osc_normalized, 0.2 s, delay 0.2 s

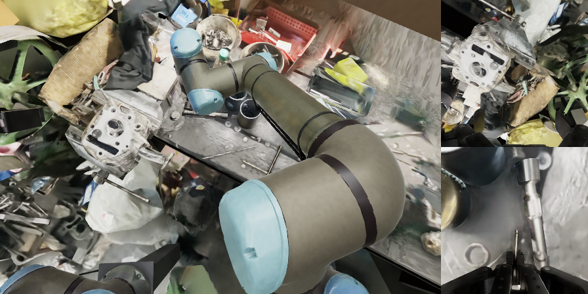R 588 60 20, 0 0 -100, -95 30 0, 7. L 372 336 426, 49 0 -87, -2 100 -1, 87. Camera 194 15 815, 28 -4 -96, -4 -100 3

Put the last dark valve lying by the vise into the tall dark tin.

[-0.002, -0.032, 0.232, 0.000, 0.000, 0.000, 0.99, 0.000, 0.000, 0.000, 0.000, 0.000, 0.000, -1.00]
